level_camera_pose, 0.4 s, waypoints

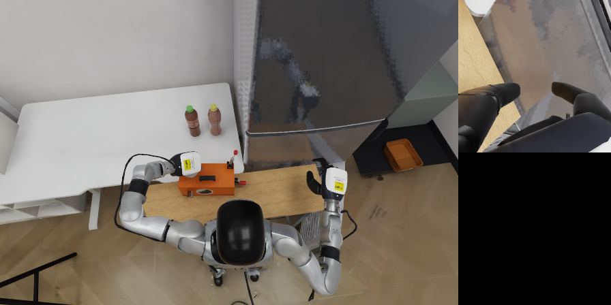R 326 900 404, -40 51 76, 33 -69 64, 41, tips -19 96 190, -20 150 198, -18 101 111, -37 101 107, -57 105 101. L -185 985 437, -11 96 25, 96 4 27, 46, tips 10 91 193, 11 153 198, 12 102 112, 31 108 109, 50 113 101. Camera 1120, -1 89 46, 100 1 0
R582725351460551576533431564041t500500500i500500500m500500500r500500500l500500500 L454746359489596525596504527046t500500500i500500500m500500500r500500500l500500500

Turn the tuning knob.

R582725351460551576533431564046 L456737360492596526597501526054
